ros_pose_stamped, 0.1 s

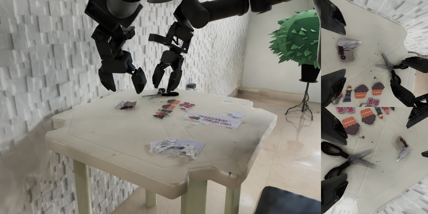R 545 -135 20, 16 38 -91, 92 -40 -1, 73. L 574 51 50, 9 -42 -91, -98 -22 0, 82. Camera 40 716 305, 48 -81 -34, -86 -51 0
right_pose: {position: {x: 0.5446, y: -0.1348, z: 0.0197}, orientation: {x: -0.820, y: -0.534, z: -0.172, w: 0.117}}
right_gripper: {position: 0.0727}
left_pose: {position: {x: 0.5739, y: 0.0509, z: 0.0500}, orientation: {x: 0.761, y: -0.611, z: 0.168, w: 0.138}}
left_gripper: {position: 0.0824}

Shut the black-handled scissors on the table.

right_pose: {position: {x: 0.5450, y: -0.1368, z: 0.0134}, orientation: {x: -0.820, y: -0.535, z: -0.171, w: 0.116}}
right_gripper: {position: 0.0733}
left_pose: {position: {x: 0.5664, y: 0.0610, z: 0.0631}, orientation: {x: 0.761, y: -0.611, z: 0.170, w: 0.139}}
